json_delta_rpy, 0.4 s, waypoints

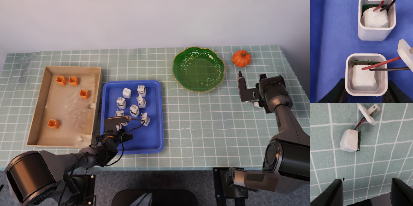R 306 -445 128, 23 -39 -89, 97 5 22, 39. L 214 147 24, 52 -3 -85, 1 -100 4, 31. Camera -3 -2 900, 36 -1 -93, -4 -100 0

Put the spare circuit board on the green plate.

{"right": {"position": {"x": 7.4, "y": -14.3, "z": -50.0}, "rotation": {"roll": 8.4, "pitch": 13.4, "yaw": -16.5}, "grip": 0.41}, "left": {"position": {"x": 1.7, "y": -6.1, "z": 0.0}, "rotation": {"roll": -0.5, "pitch": 0.2, "yaw": -1.1}, "grip": 0.00}}
